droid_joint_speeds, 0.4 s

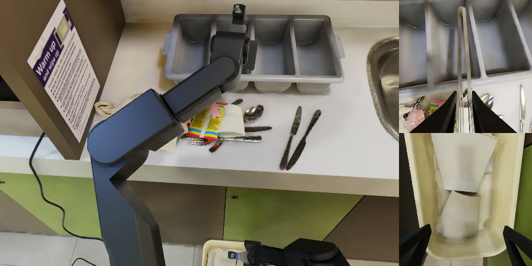R joints -37 5 113 -38 -35 11 18, 322 -32 233, 12 22 -97, 99 -3 12, 91. L joints 115 -15 -85 68 89 47 -78, 607 64 1071, 62 -10 -78, -13 -99 2, 19. Camera -15 80 1650, 56 8 -83, 9 -100 -4

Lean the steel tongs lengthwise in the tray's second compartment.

[0.00, 0.00, 0.00, 0.00, 0.00, 0.00, 0.00, 0.08, 0.10, 0.08, -0.23, -0.16, 0.15, 0.14, 0.06, 1.00]
